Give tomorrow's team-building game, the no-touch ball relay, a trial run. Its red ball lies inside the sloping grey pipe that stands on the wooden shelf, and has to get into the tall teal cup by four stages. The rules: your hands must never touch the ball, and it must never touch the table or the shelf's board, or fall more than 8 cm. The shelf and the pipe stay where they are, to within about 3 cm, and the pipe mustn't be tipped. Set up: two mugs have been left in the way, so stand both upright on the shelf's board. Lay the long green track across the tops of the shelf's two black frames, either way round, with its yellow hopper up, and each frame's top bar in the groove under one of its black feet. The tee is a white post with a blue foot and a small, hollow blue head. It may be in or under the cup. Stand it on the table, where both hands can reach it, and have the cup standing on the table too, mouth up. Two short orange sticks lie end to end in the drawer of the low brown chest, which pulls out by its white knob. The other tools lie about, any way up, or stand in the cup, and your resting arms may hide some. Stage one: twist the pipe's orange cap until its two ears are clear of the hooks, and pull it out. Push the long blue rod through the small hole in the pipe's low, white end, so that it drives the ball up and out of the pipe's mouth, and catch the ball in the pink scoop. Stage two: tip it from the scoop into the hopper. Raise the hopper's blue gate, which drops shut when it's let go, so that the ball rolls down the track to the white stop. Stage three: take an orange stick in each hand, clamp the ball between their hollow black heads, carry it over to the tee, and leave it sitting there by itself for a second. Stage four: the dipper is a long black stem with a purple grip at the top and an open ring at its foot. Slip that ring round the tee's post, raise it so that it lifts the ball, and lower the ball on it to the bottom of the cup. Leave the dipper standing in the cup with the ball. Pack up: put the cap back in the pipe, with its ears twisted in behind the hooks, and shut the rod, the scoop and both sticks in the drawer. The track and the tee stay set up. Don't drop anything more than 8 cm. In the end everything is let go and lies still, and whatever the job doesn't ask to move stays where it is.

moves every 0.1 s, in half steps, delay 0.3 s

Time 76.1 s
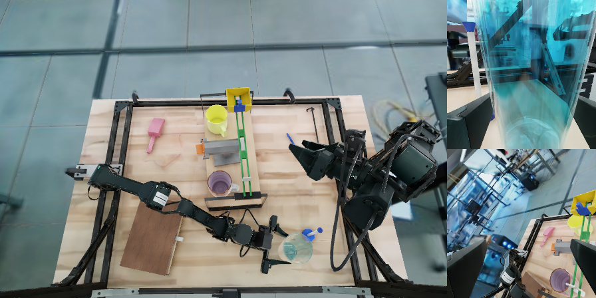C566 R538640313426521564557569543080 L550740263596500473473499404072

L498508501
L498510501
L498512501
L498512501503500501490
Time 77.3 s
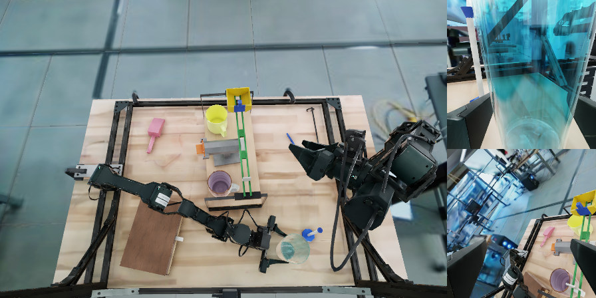C566 R538640313426521564557569543080 L549745264596501473473501404072

hold
hold
hold
hold
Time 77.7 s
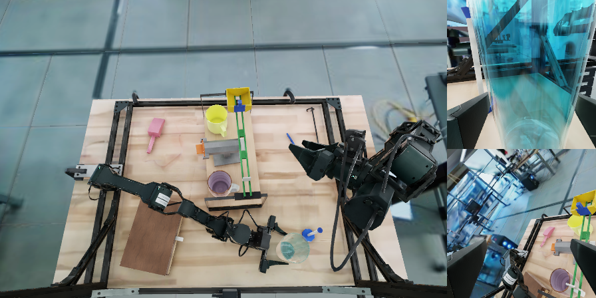C566 R538640313426521564557569543080 L549745264596501473473501404081

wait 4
L488498502
L478496506
L482498505
L482496505
L476494507
L472496507
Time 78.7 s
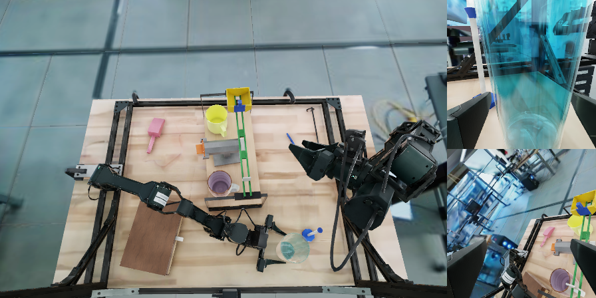C566 R538640313426521564557569543080 L547745265596501473473501404081

L478496506
L480494505
L476492507
L471494505501500502500
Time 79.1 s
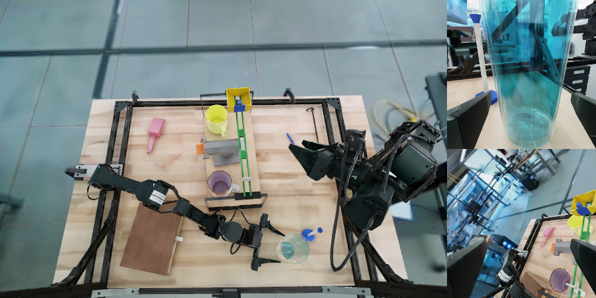C566 R538640313426521564557569543080 L542744265596501473473501404081

L472494507
L479492503
L479474496501502513492
L477456488503506526492
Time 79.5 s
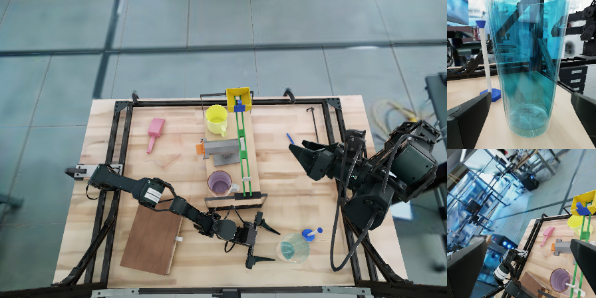C566 R538640313426521564557569544080 L537742267596501473473501404081

L468440484505508534485
L462440485507508537489
L446442494507506540483
L435442498504504539489
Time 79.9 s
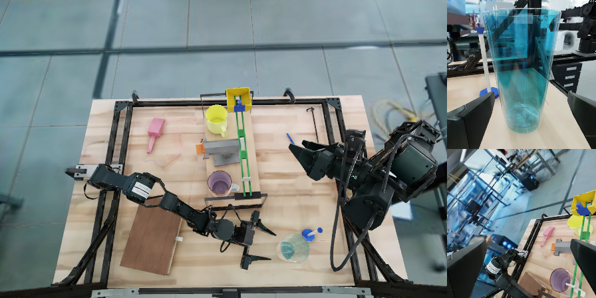C566 R538640313426521564557569544080 L532734265594516471470499405070

L446464503504502528484
L464480505503502517489
L473490506501502511493
L472486504501502511500
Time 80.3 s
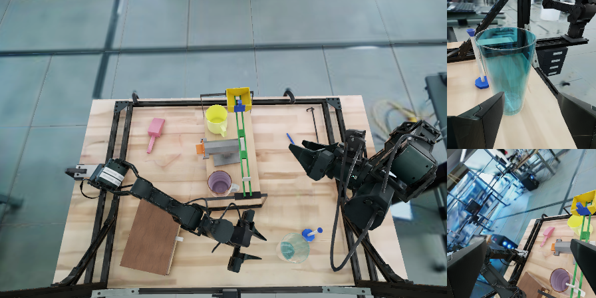C566 R538640313426521564557569544080 L523723264587537469468495405052

L472488504501502511500
L472488504501502511500
L473486506501500511500
L481490504502500508500
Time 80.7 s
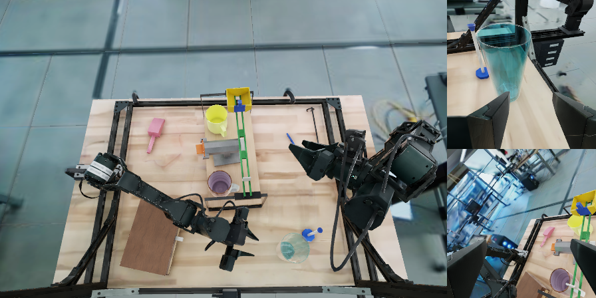C566 R538640313426521564557569544080 L517720265584545469468494406043

L481490504502500508495
L475492505502502508495
L472488507500502509500
L472490507500500509500
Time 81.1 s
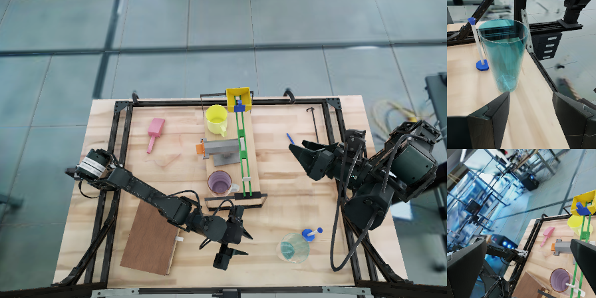C566 R538640313426521564557569544080 L513718266580551469468493406042

L473490509500500509500
L474492508502500508500
L478492506502500508500
L479494503502500508500
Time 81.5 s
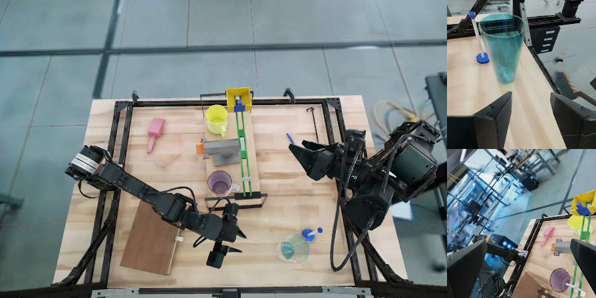C566 R538640313426521564557569544080 L508715267577556469468492406038

L484494504
L486494503500502504500
L484496504
L484496504500500504500
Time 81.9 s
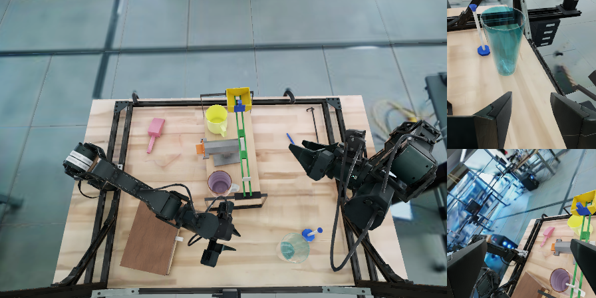C566 R538640313426521564557569544080 L503713268574560470468491406038

L487496505
L489496504500500504500
L489496501
L489496501
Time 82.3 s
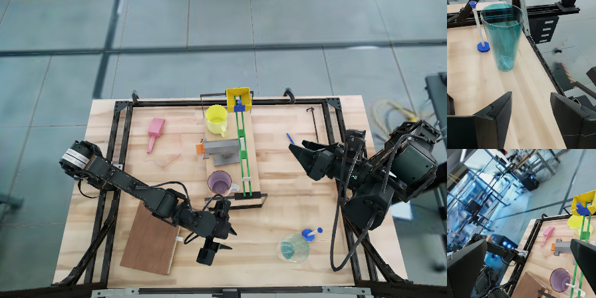C566 R538640313426521564557569544080 L501712269572562469468490406038

L490496503501500502500
L490498503
L490496503500500504500
L490496503
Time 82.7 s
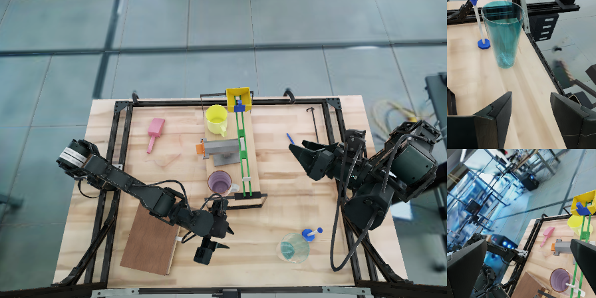C566 R538640313426521564557569544080 L499712270571563470468490406038

L490496503
L492498502501500502500
L490498503
L490496503500500504500
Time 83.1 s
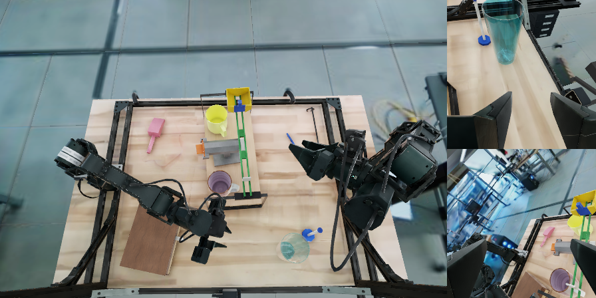C566 R538640313426521564557569544080 L497711270570565470469490406038

L492498502
L496498500
hold
hold
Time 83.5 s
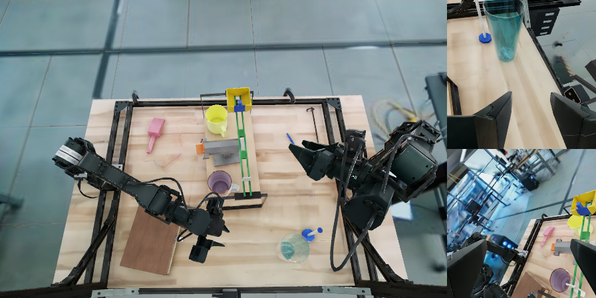C566 R538640313426521564557569544080 L495711271569566471469490405038

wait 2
L493510500500500504500
L472534495504500516500
L445566492510500533500
L418592494513498548500
L397600501516496556500
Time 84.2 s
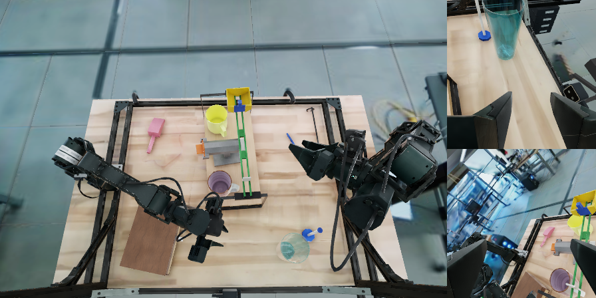C566 R538640313426521564557569544080 L494712271567568471469490405038

L383592509521494557500
L381580517525494555500
L392562520523494549500
L413544522519494537500
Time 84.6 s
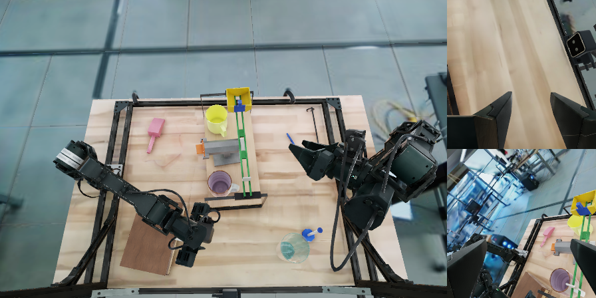C566 R538640313426521564557569544080 L477728270542589479475490404038

L446522515513496523500
L478508506505500509500
L496502500
hold
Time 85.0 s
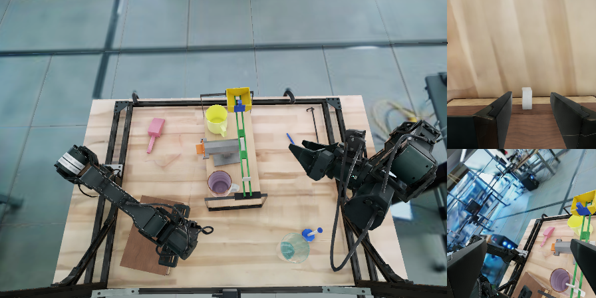C566 R538640313426521564557569544080 L458739274514599495481497402038

hold
hold
L502510499
L503520498
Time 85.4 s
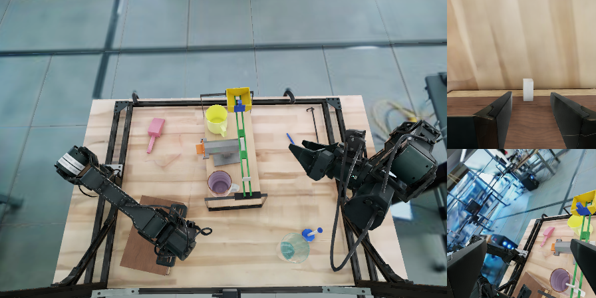C566 R538640313426521564557569544080 L456739274512599496481498402038

L504528500
L504528500
L504528500
L504528500
L503526501
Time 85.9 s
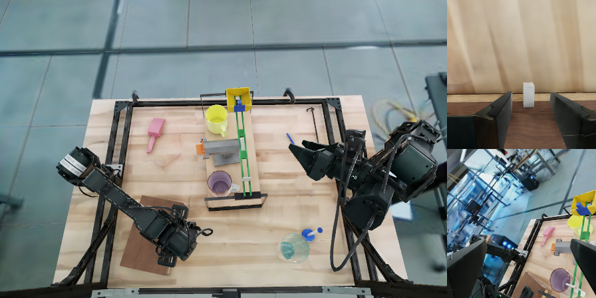C566 R538640313426521564557569544080 L457743274512599496481498402038

L502522499
L502510499500500500462
L500504500501500502462
L500500500500500500476
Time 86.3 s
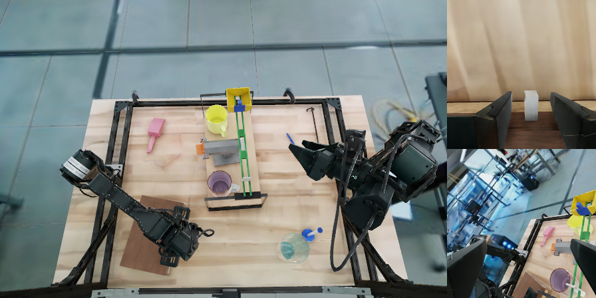C566 R538640313426521564557569544080 L458748274512599496481498402038

L500502500500500500489
L498502501500500500489
L498500501500500500489
L511500499
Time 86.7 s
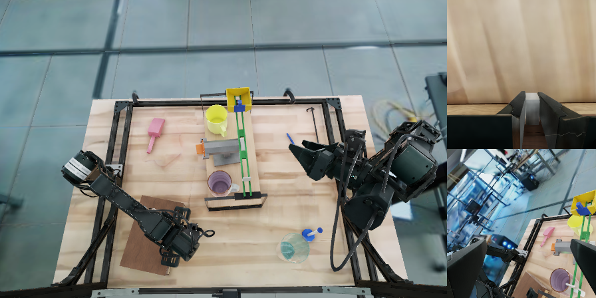C566 R538640313426521564557569544080 L458749274512599496481498402012

L522500494
L528500493
L527500491
L527500491
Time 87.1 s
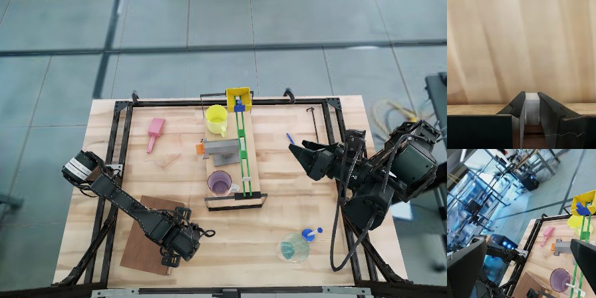C566 R538640313426521564557569544080 L459749274512599496481498402012

L527498491500502500490
L515500494
L515500494
L517500493
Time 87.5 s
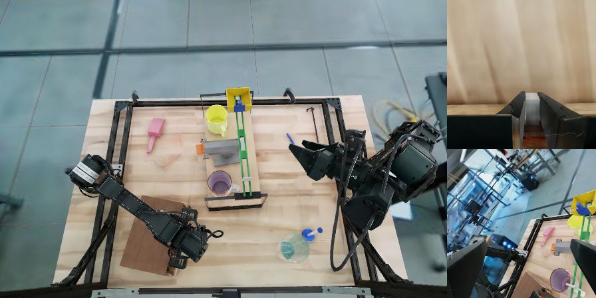C566 R538640313426521564557569544080 L465749273512599496481498402012

L518500495
L515500494
L515500494
L514500492
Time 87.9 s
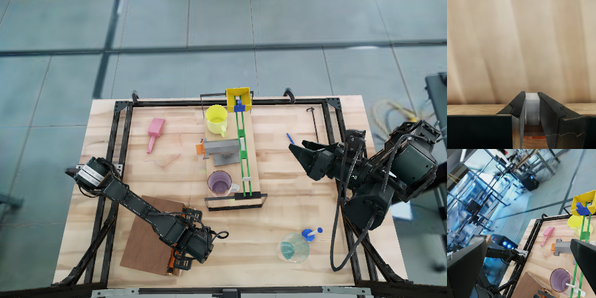C566 R538640313426521564557569544080 L468749272512599496481499402012

L512500493
L510500494500502500490
L510500497
L510500497
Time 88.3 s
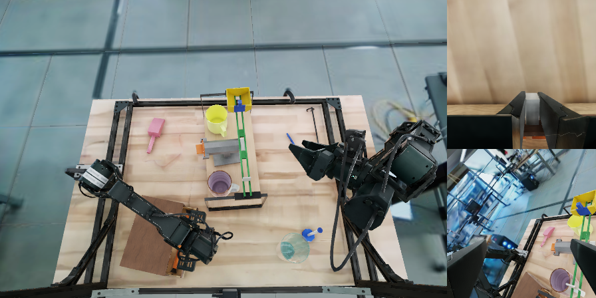C566 R538640313426521564557569544080 L471749271512599496480499402012

L509500495
L509500495
L509500495
L509500495
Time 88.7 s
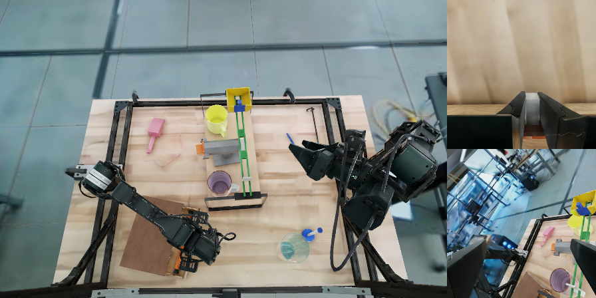C566 R538640313426521564557569544080 L473749270512599496480499402012

L509498495
L509500495
L509500495
L509498495500502500490
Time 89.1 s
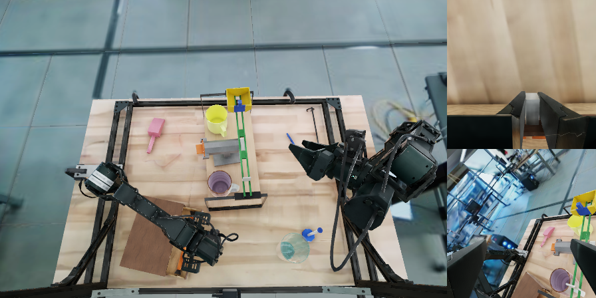C566 R538640313426521564557569544080 L475749269512599496480499402012

L509500495
L505500497
hold
hold
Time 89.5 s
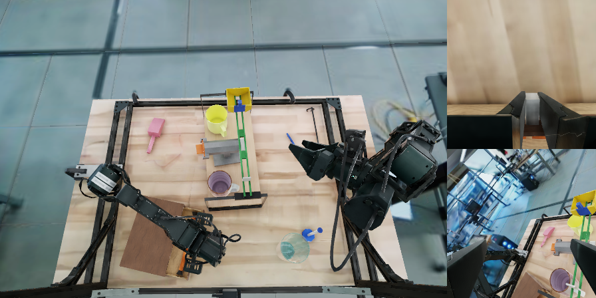C566 R538640313426521564557569544080 L477749269511599496479499402012

hold
L511500496
L524498493
L520498495
L520500495
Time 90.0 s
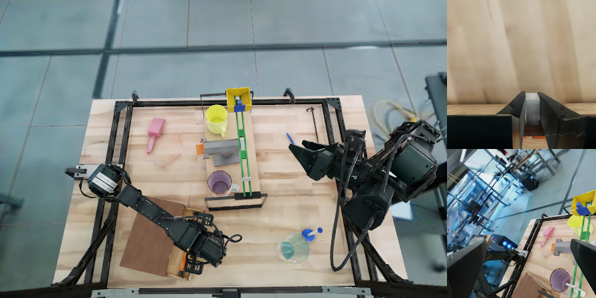C566 R538640313426521564557569544080 L477749269511599496479499402012

L525500495
L520498495
L520498495
L524498493
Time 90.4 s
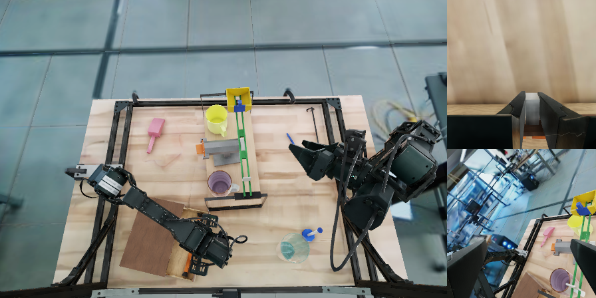C566 R538640313426521564557569544080 L482749268511599496479499402012

L520498495
L520498495
L525498495
L520500495
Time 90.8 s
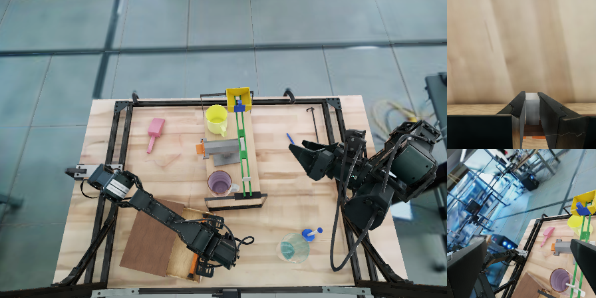C566 R538640313426521564557569544080 L486749266511599496479499402012

L519500494
L525498495
L516500496499500498519
L504500500499500498519
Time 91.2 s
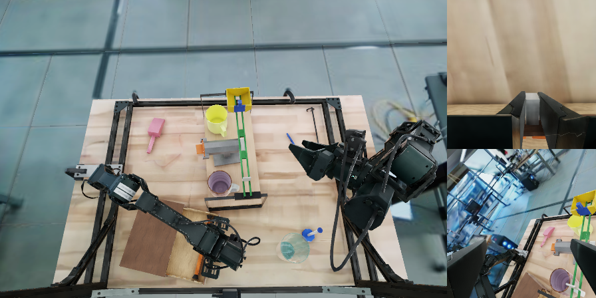C566 R538640313426521564557569544080 L491749265511599496479499402012

L500500500500500500516
hold
hold
hold
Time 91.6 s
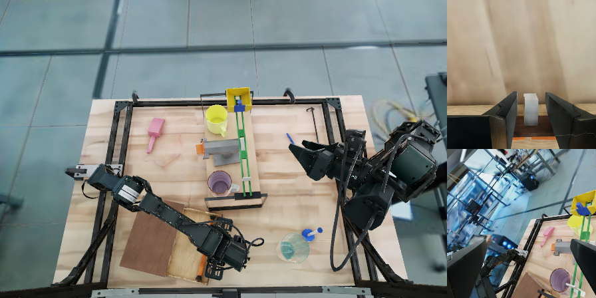C566 R538640313426521564557569544080 L493749264512599496479498402029

hold
L497480502
L495462503
L495448503
L497440502
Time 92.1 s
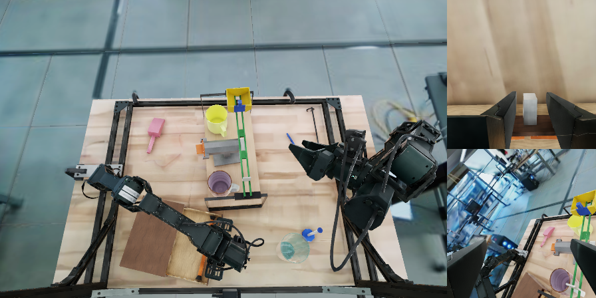C566 R538640313426521564557569544080 L493748264512599496478498402030

L495448503
L495456503
L497476502
L498490501
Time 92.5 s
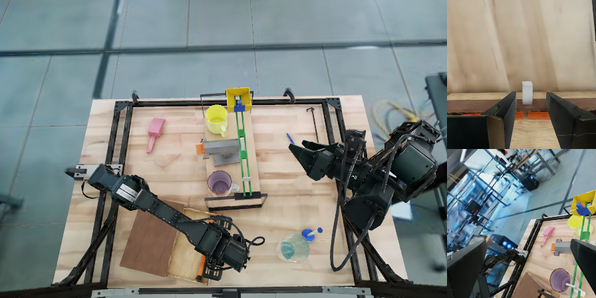C566 R538640313426521564557569544080 L492738265512599496478498402030

hold
hold
hold
hold
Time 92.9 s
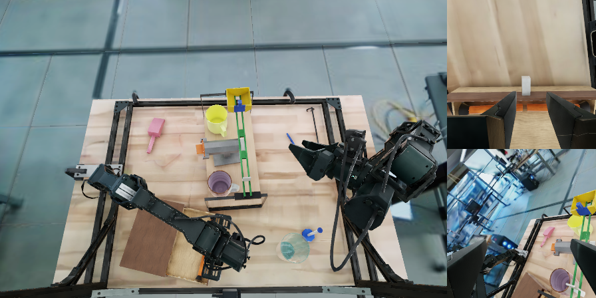C566 R538640313426521564557569544080 L492734265512599496478498402030

L500480509497506495500
L501460518496510489500
L497434534494516481500
L493416543492520474500
L487414549495522471500
L482418549497522470500
L477436545500520475500
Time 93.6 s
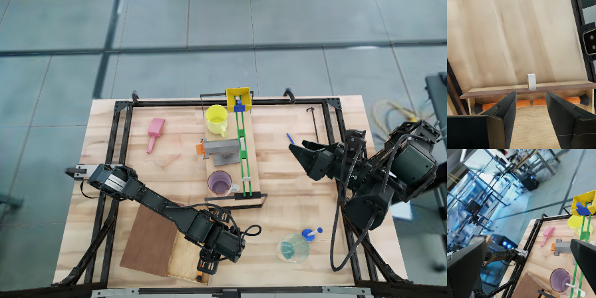C566 R538640313426521564557569544080 L491722271522597489468497405030

L479446540499516478500
L487472521500508488500
L495490507
hold
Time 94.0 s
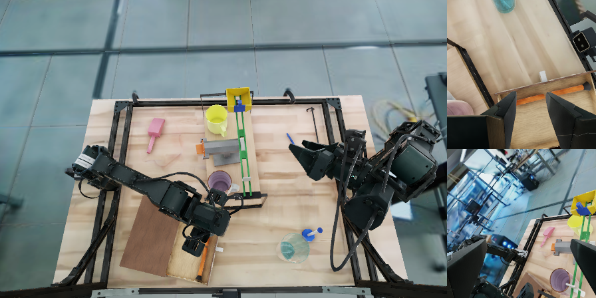C566 R538640313426521564557569544080 L488709279536592484456502410030

hold
hold
L502500503499500498500
L505500509501504495500
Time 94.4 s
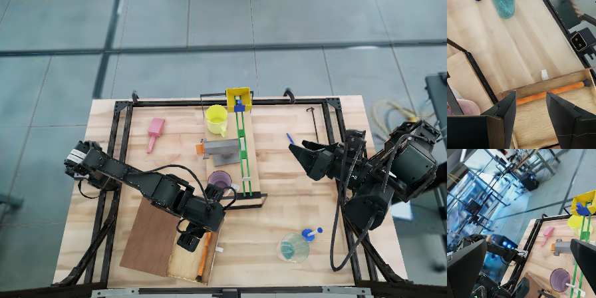C566 R538640313426521564557569544080 L486706280539590482454503411030

L508500518503506489500
L511498528504510484500
L515500538505512481500
L517500546509516476500
L516500553512516472500
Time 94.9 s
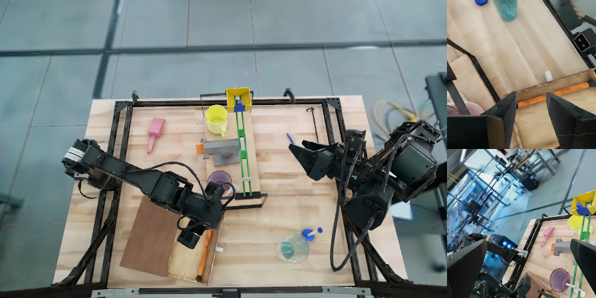C566 R538640313426521564557569544080 L487706283543588482452506413030

L513500559514516469500
L508498567520516466500
L505500573523516464500
L498500577527516462500
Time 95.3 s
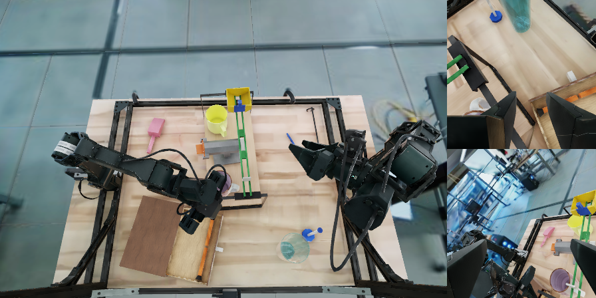C566 R538640313426521564557569544080 L490706292556581482445520419030

L491502577531516462500
L484498576535512461500
L476500578538510462500
L469502575539506464500
